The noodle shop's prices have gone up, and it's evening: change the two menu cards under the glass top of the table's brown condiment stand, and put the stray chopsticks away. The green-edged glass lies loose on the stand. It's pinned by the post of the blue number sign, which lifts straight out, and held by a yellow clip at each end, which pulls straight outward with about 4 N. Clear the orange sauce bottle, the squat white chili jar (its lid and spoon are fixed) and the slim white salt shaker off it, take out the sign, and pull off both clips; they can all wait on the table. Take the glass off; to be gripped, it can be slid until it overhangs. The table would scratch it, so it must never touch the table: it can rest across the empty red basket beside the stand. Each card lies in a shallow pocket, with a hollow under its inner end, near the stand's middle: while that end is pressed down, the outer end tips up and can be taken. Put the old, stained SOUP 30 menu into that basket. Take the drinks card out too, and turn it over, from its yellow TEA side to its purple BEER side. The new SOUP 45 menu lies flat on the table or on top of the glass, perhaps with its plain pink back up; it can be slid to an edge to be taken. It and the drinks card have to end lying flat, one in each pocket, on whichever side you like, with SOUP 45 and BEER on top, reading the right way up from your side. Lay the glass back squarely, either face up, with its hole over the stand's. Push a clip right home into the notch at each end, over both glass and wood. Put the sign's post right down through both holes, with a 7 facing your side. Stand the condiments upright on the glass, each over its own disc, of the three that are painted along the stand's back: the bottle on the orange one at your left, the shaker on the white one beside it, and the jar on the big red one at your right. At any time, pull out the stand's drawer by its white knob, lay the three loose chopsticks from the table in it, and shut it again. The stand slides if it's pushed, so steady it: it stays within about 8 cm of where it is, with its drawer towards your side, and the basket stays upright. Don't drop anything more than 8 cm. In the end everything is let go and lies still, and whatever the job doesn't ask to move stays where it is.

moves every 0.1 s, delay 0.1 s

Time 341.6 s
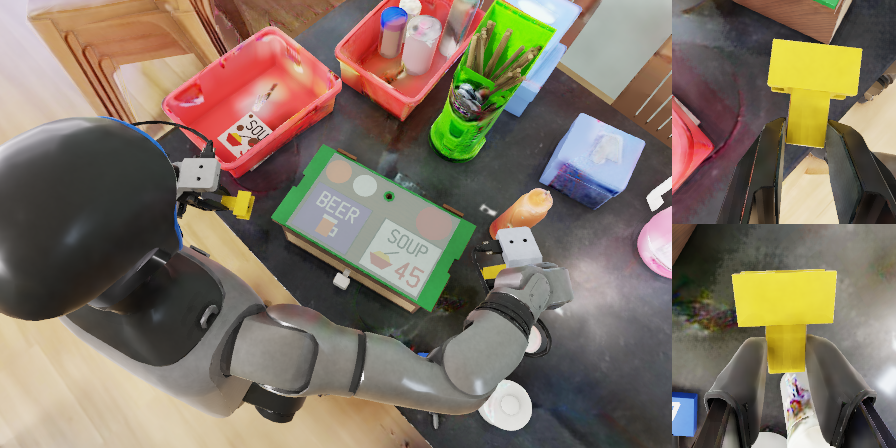C570 R568681287500597523599497513020e533622253 L453675326563577497489505401020e387626314

R501500490497487499490 L515499520497513503490
R499502490497486500490 L519505524497513503490
R500502490497486500490 L521505528498513502490
R498503491497484500490 L518511528498512503490
R496504491497482500490 L518513528498512502490
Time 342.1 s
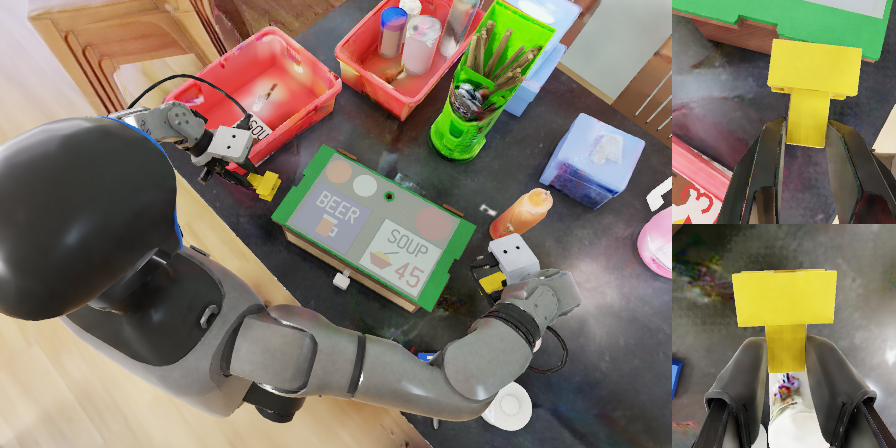C570 R567681283495598519594498534020e532621251 L464675335560578479467500405020e399632324

R497504492498487500490 L513509523500508501490
R496503496498486501490 L510509521501507501490
R495503498498486501490 L511507519500506500490
R495503499498487501490 L513504518501506499490
R491503503498486501490 L505500514501503499490
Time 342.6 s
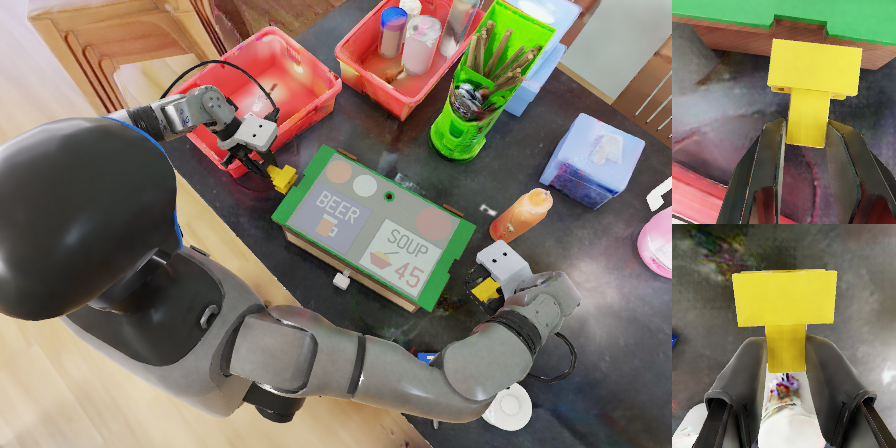C570 R565682281490598515584500554020e532622251 L470682342554578469455495411020e412636329

R490502506498485501490 L502496508
R490501507498486501490 L503492506502501497490
R492500507499489501490 L505491504502501497490
R493500506499492501490 L505491504502500497490
R493500507500493502490 L505491505502500497490
